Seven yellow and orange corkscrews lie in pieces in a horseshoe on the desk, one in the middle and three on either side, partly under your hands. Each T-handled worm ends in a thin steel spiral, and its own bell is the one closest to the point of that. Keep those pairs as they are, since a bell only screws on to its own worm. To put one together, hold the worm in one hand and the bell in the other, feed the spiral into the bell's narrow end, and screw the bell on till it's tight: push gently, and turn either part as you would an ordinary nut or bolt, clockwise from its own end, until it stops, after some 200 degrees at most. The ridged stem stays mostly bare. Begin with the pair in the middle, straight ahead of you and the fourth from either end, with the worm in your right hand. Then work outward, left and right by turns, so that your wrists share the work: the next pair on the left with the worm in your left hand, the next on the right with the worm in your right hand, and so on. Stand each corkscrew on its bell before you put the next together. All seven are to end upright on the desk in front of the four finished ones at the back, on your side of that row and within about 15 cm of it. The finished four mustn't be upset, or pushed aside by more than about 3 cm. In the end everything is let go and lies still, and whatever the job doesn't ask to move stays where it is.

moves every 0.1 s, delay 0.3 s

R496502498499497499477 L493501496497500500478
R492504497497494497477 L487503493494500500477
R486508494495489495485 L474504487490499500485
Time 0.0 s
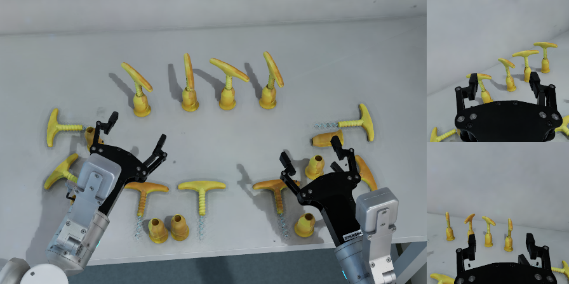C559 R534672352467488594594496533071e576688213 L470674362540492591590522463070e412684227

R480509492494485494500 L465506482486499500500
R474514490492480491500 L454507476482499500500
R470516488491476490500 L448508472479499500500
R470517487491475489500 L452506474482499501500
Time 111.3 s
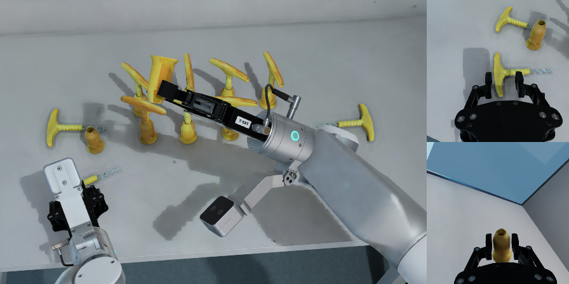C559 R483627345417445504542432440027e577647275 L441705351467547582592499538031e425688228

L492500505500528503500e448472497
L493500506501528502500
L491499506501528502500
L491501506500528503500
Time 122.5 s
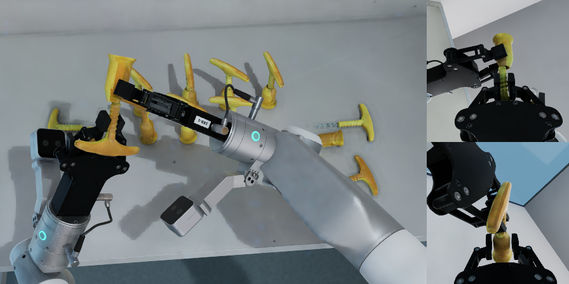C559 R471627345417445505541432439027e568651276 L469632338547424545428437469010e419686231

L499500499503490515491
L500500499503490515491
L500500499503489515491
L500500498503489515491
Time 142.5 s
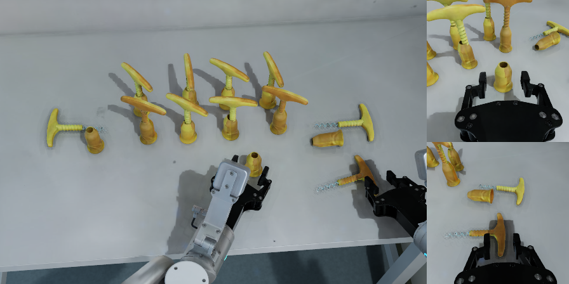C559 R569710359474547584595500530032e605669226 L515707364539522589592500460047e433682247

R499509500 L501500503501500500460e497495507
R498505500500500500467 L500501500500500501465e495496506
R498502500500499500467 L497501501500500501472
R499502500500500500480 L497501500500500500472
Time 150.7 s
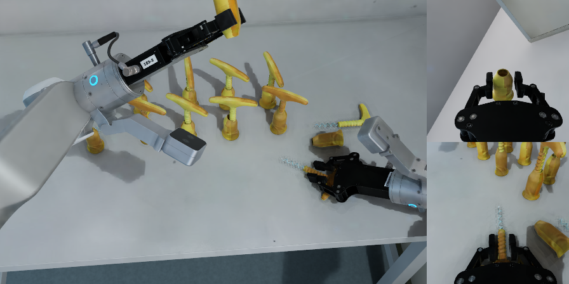C559 R543716366421546541547500588015e586657264 L503612357583446512532565569029e415638277

R501501500499500500491
hold
hold
hold
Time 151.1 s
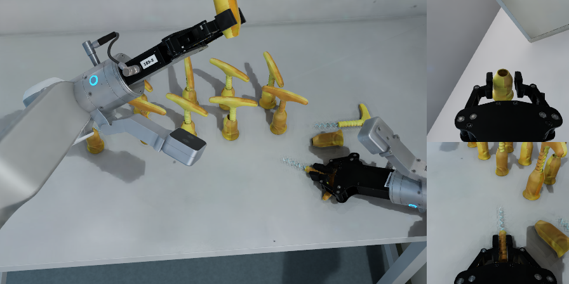C559 R543716366421546541547500588010e586657264 L503612357583446512532565569029e415638277

hold
R500493499
R500485499
R499470499503503499490
R496459498506505499491
R488455490512508498490
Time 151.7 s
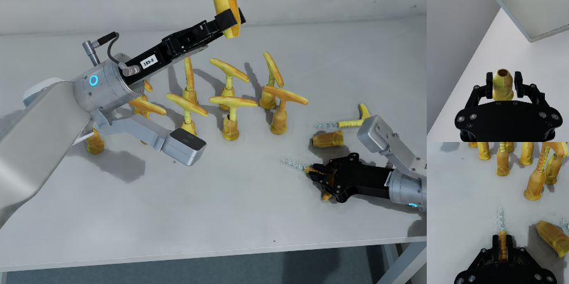C559 R543715365421547540547502589010e588657262 L503612357583446512532565569029e415638277

R487469490511507499490
R481467482513509498490
R479453482519516497490
R472444474522516496490
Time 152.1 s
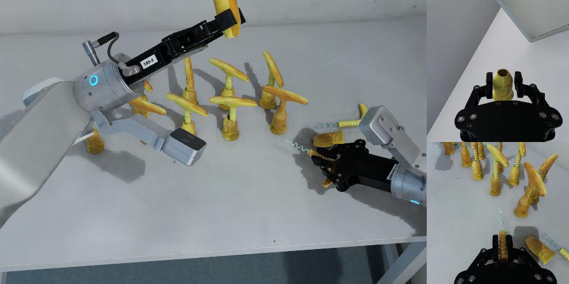C559 R541700364428544553555491583010e600659251 L503612357583446512532565569029e415638277

R471447473521517496490
R471446474522517496490
R471446475522517497490
R470446475521517497490
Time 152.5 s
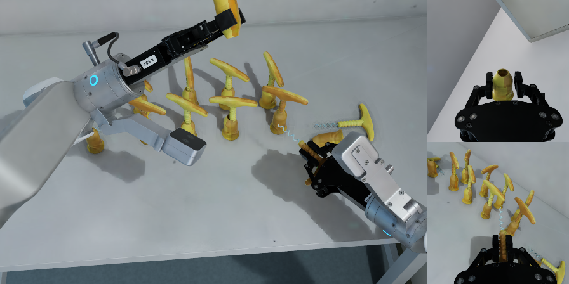C559 R534682358446530579572467561010e607662237 L503612357583446512532565569029e415638277

R470447475521517497490
R469446476522517497490
R470449477521517497491
R471448478520516497491
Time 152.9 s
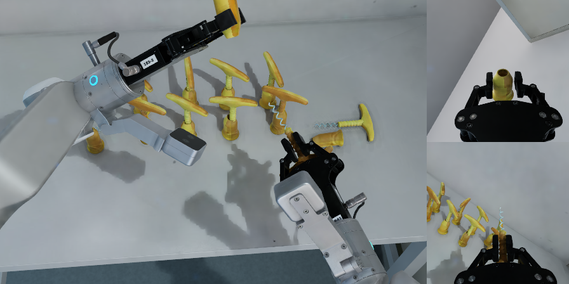C559 R523656348477499597581444519010e598671235 L503612357583446512532565569029e415638277

R475456485516513498491
R479462492513511498491
R487473502508506499490
R491482509503501500490
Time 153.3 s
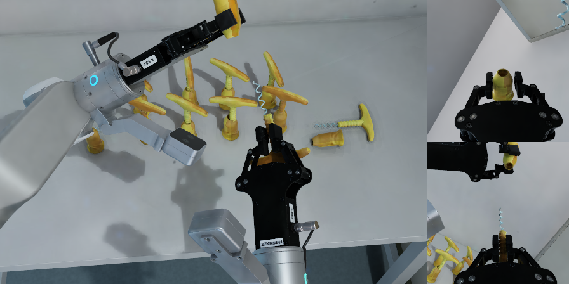C559 R513636339500472596578440482010e582679242 L503612357583446512532565569029e415638277

R498490508
R501495503
R501499501e497502498
Re497502498
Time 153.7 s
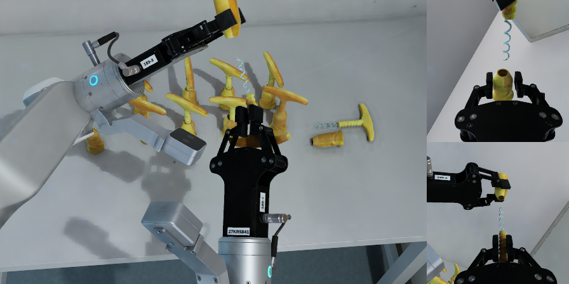C559 R509629340504465594576440474010e573679247 L503612357583446512532565569029e415638277

hold
R502499501
R502498501
hold
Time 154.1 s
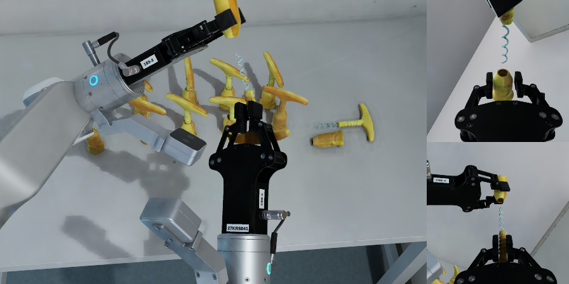C559 R509628341504465594576440474010e572679247 L503612357583446512532565569029e415638277

hold
hold
hold
R499498502
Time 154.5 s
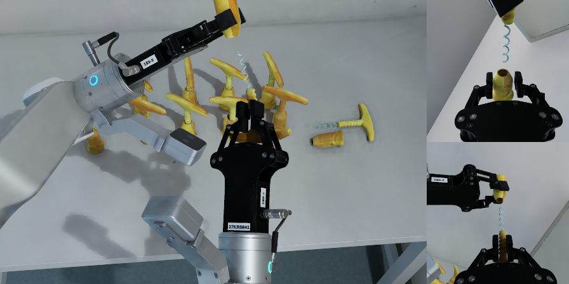C559 R509628341505465594576441474010e572679247 L503612357583446512532565569029e415638277

R499496503
R498495504
R498495505
R498497504
R499497504
R498497505
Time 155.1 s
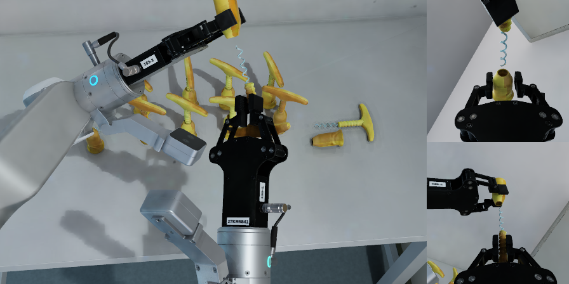C559 R509626342505465593576441474010e572679249 L503612357583446512532565569029e415638277

R499497505
R498497505
R498496505
R498497504
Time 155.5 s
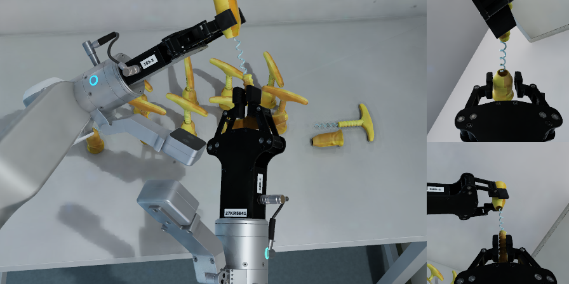C559 R508625344505465593576441474010e571678250 L503612357583446512532565569029e415638277

R499497505
R498496505
R498496505
R498497505499498503491
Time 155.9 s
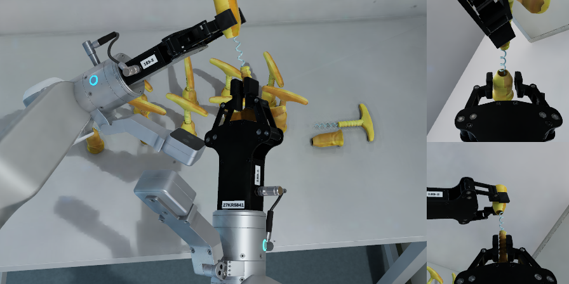C559 R507623345505465594576441474010e570677252 L503612357583446512532565569029e415638277

R499496505498495505491
R499497503498496504491
R500496503499497504491
R498496505498495506491
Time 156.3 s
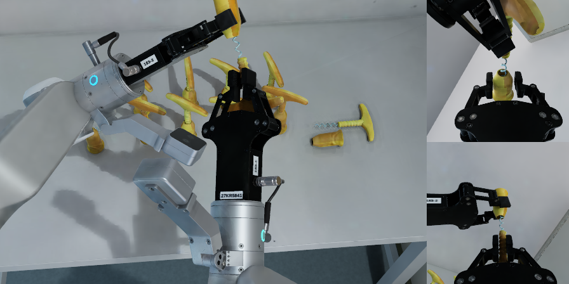C559 R506622347503466594578442476010e569677253 L503612357583446512532565569029e415638277

R499496504499496505491
R499495503499496504491
R498496504498495505491
R500495503499497505491e496502498
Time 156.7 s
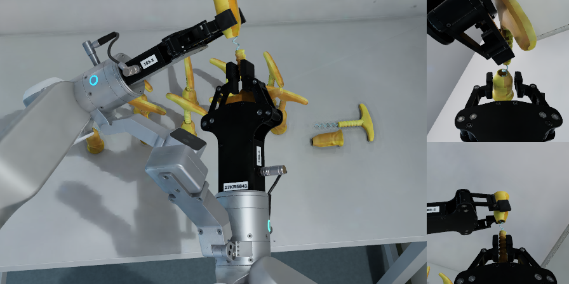C559 R506621349500468595583447483010e569676253 L503612357583446512532565569029e415638277

R499496502e495502499
R498497502
R498496503
R498496503
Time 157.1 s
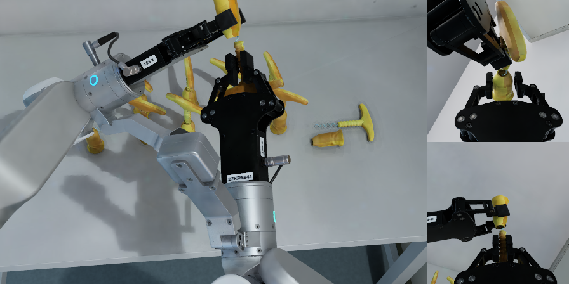C559 R506619351497470595587452488010e568677253 L503612357583446512532565569029e415638277

R498496503
R500500500
R500500500 L502502499
L502502499
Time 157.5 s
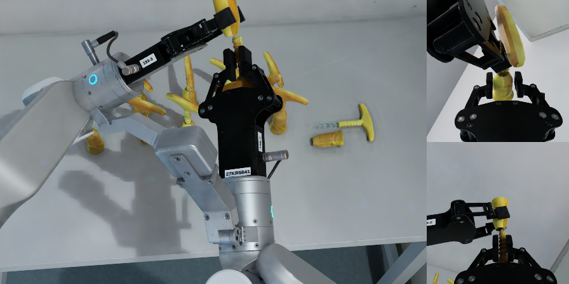C559 R505618352497470595587452488010e567676254 L503611358583446513532565569029e415638277

L502501499
L501501499
R500499500498495505491
R500499500496490511491
R501499499496488513491 L502501498
R501499499496488513491 L502501498
R501500499496488513491 L501501499
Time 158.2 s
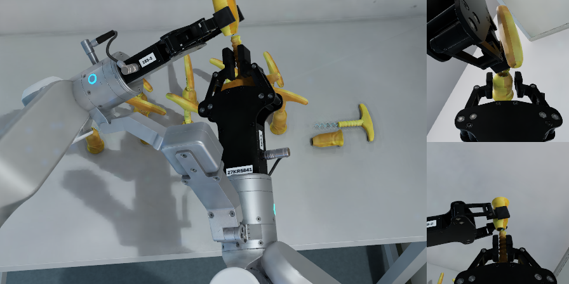C559 R505618352494472596590457493010e567677253 L503611358583446513532565569029e415638277

R501500499495488514491
R501500499495489513491
R501499500496489513491
R501499500496488513491
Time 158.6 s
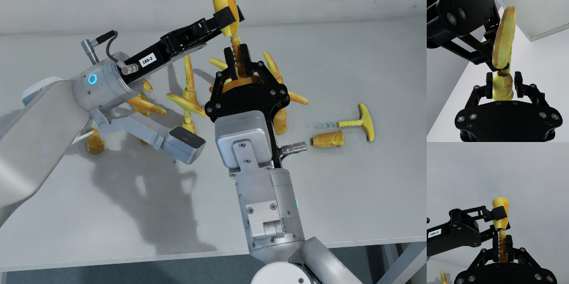C559 R505618352481476595596475512010e569679249 L503611358583446513532565569029e415638277

R502500499495488513491
R502500499495489513491
R501499499496489513491
R501499500496488514491
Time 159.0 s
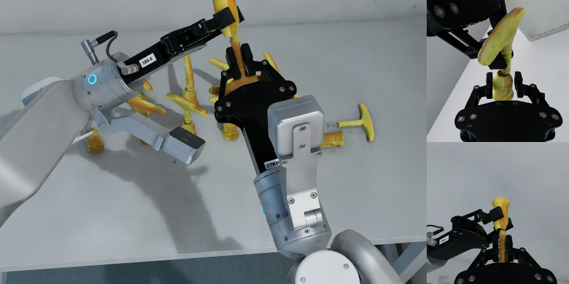C559 R505618352469478593595495530010e569681246 L503612358583446513532565569029e415638277

R501499501496488514491
R501499501495488513491
R501500500495489513491
R501501500496489513491
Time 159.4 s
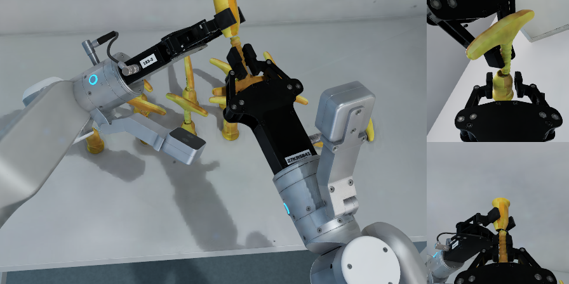C559 R505618352458477588587516546010e569683243 L503612358583446512532565569029e415638277

R501500500496488513491
R501500501495488513491
R500500501495489513491
R500500501495489513491
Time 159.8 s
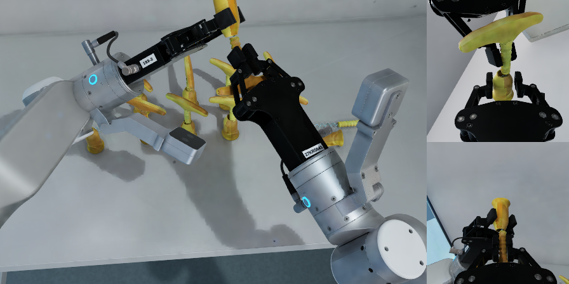C559 R505618352448474581573535559010e568684241 L503611358583446512532565569029e415638277

R500500501495488513491
R500500501496488513491
R499499502496488513491
R499499503495488513491
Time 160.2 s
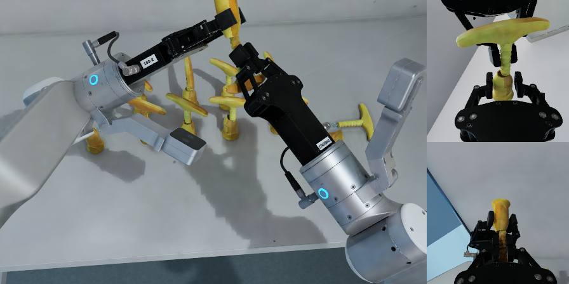C559 R506618352440468574554552566010e565684241 L503612357583446512532565569029e415638277

R499498502495488513491e502496507
R499498502495488513491e504496507
R499499502496488513491
R499499501496488513491
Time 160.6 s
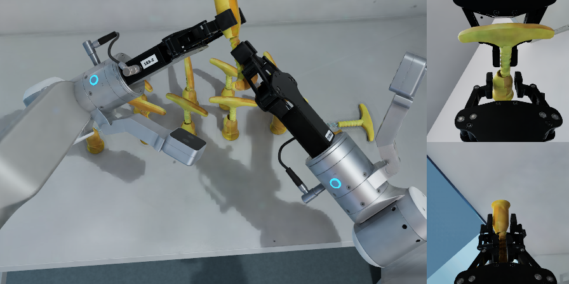C559 R506618353435461565530565570010e563684243 L503612357583446512532565569029e415638277

R499499501495488513491
R499499502495488513491
R499499501496489513491e502496507
R499499501496489513491e504495507
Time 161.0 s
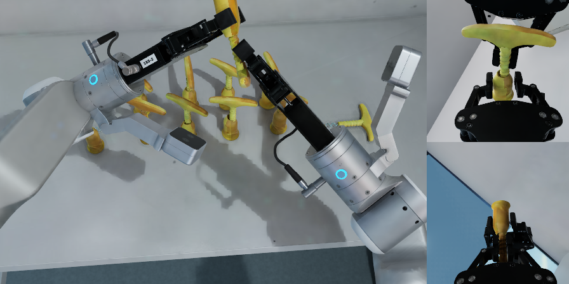C559 R505617353432451555501574567010e563682245 L503612358583446512532565569029e415638277

R499500501496488512491
R499500501495488513491
R499499501495488513491
R499498501496488513491e499494509
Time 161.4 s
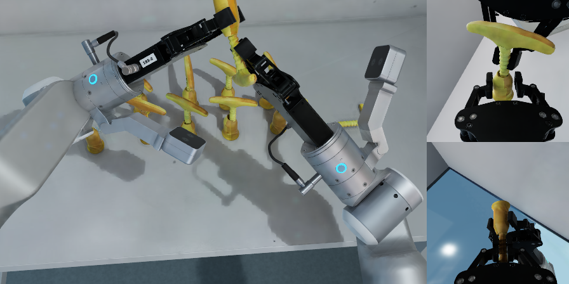C559 R505617353434442548479576562010e562681248 L503611358583446512532565569029e415638277

R498498502496488513491e501493510
R498499502496488513491
R499499501495488513491
R499499500495488513491 L501500499
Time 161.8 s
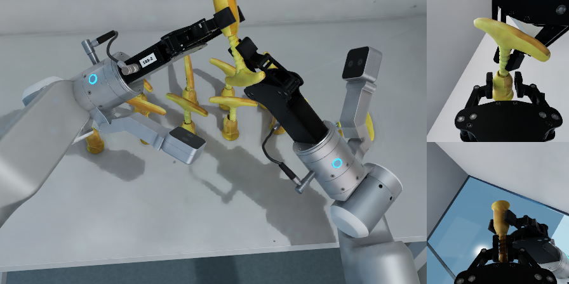C559 R505617353439432540451572549010e560680251 L503611358583446513532565569029e415638277

R499499500496489513491e500494508 L501500499
R499499500496488513491e503493509 L501500499
R498499500496488512491
R498499501495488513491
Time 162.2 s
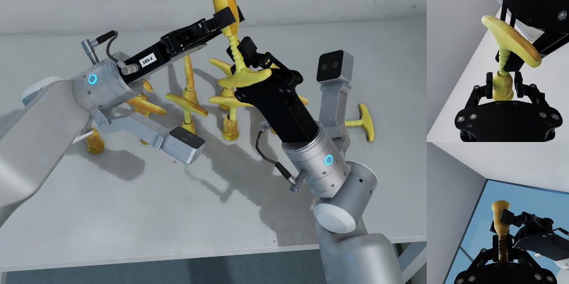C559 R505617353445424536433565535010e558678253 L503611358583446513532565569029e415638277

R498499501495488513491
R500500500500500500491
R500500500500500500491
R501500499499497503491
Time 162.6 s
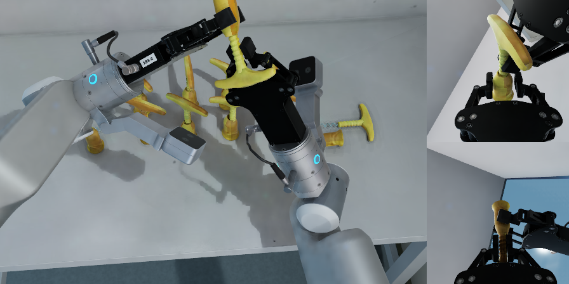C559 R505618353455417532417552518010e556676256 L503611358583446512532565569029e415638277

hold
hold
hold
R499499500500500500519
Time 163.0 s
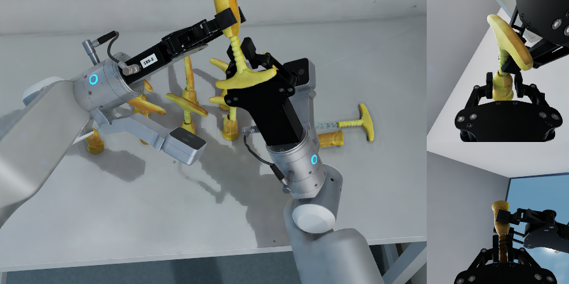C559 R506618353456416532415550516010e555676256 L503611358583446512532565569029e415638277

R499499500500500500519
R499500500500500500515
L499498500
L499498500
L499498501
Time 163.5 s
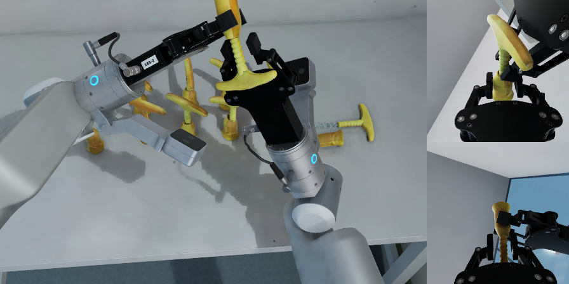C559 R506617354456416532415550516027e555676257 L504612357584446512532565569029e415638277

L498499502
L498499502
hold
R503505502498501500500
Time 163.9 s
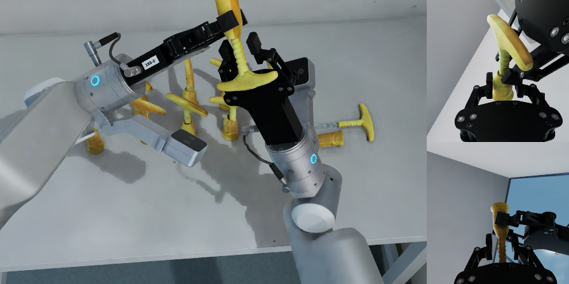C559 R505617353456416532415551516027e555676256 L504612357583446512532565569029e415638277

R506510504497502501500
R512516506495503501500
R516520508494504501500e516504493
R514518507495504501500e517503495
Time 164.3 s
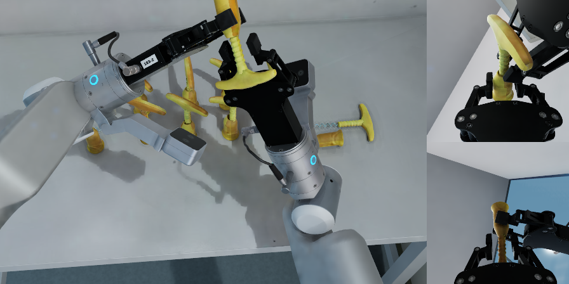C559 R506619354457417534415550516027e556677256 L503612358583446512532565569029e415638277

R507514504496502499500
R505510501498502497521 L498504501496500498490
R505508499500503493521 L496508502493500497490
R507510498502505487513 L492519504487500495490
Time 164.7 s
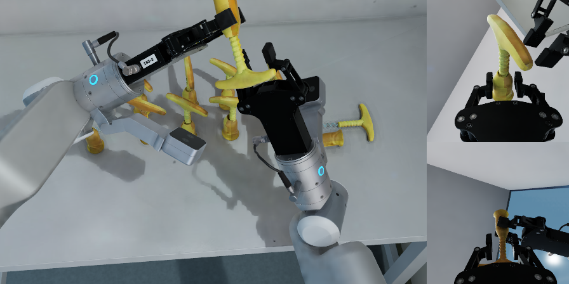C559 R511625357460419542415550516027e560678254 L503612358583446512532565569029e415638277

R510513498503507483500 L488524507483499492490
R514517498504510478500 L485534508478499490490
R515519496505511474500 L483538509474499489490
R517521496505512472500 L481541509472499488490e486532476
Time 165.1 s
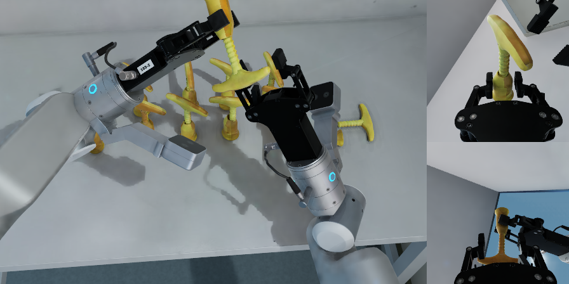C559 R513631356449426544426564522047e567678251 L500616360578442522537572558029e413644274

R516521496505512472500 L480540509472499487490e488531476
R516521495505512472500 L482541507472498487490
R516521495505512472500 L484542506472498487490
R516521495505511472500 L488542502472499487490
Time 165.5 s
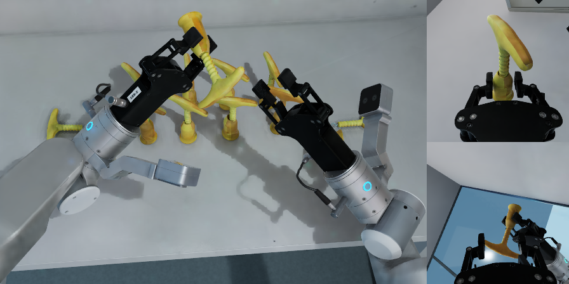C559 R517638355433444548457583536047e578678246 L493629364568441544549581532029e408653267

R515520495505511473500 L491543500472499488490
R516520495505512473500 L496544496472499488490
R515521494505512472500 L498545494473499487490
R515520494505511472500 L503546490473499487490
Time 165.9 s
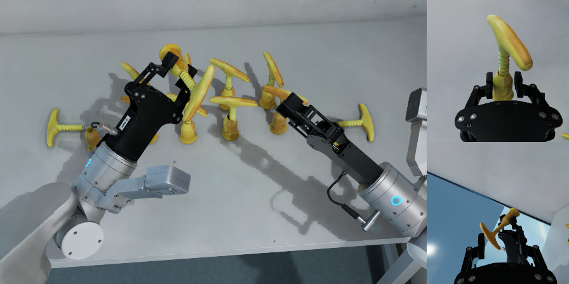C559 R523648354424470558500589546047e591675239 L487645367555453569565576501029e404661258

R515519494505511472500 L506547488472499487490
R516520495505511472500 L510546484473499487490
R515520494505511472500e512493486 L511547483473499487490
R513521494504511473500e509494488 L514547482473500486490
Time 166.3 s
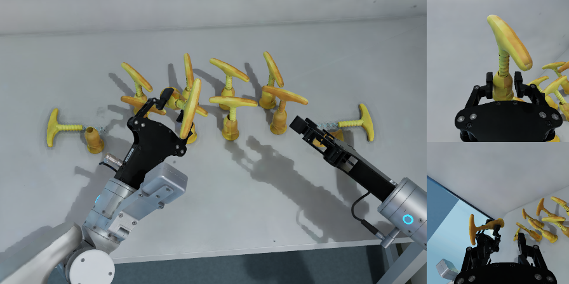C559 R529658352428497570544576548047e601671231 L486664366546475585578557475029e403667251

R513519494505511473500 L513546483473499486490
R513520494505511473500 L515546489474499487490e517517489
R512520494504510473500 L518545494475499488490e522516494
R510517494503508477500 L520535512484499492490
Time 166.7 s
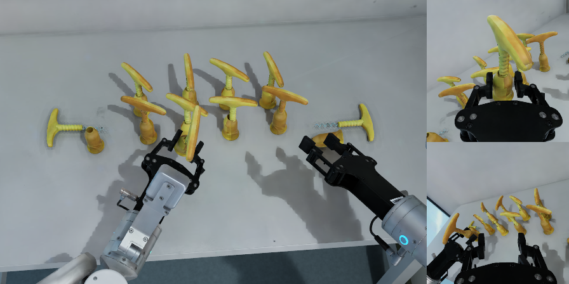C559 R536667351445518582578546542047e606667226 L489684360541503591588526460029e405673245

R508514495503507481500 L521524528493500496490
R506510497502505486500 L520515534
R503507497501503491500 L518512531
R502502499501502496500 L512512517
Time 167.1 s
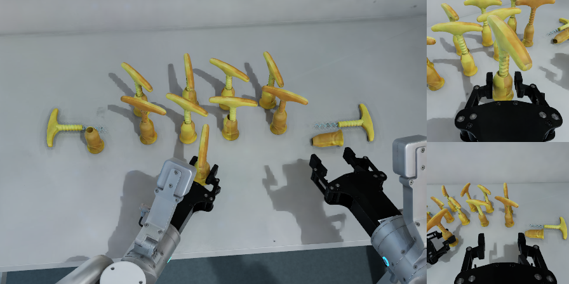C559 R543675349470530591595508529047e608665225 L497702364541524588591501458029e415677246

L506513506
L503510500
L503503499
L503500499501501500518
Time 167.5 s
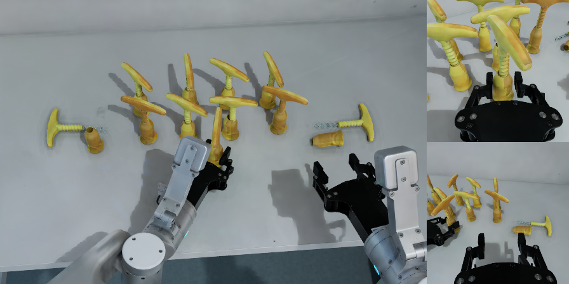C559 R544677348475531592596501527047e608665225 L501707372541524588591500458029e423676252

L503500499501501500518
L502500499500501500516
hold
hold
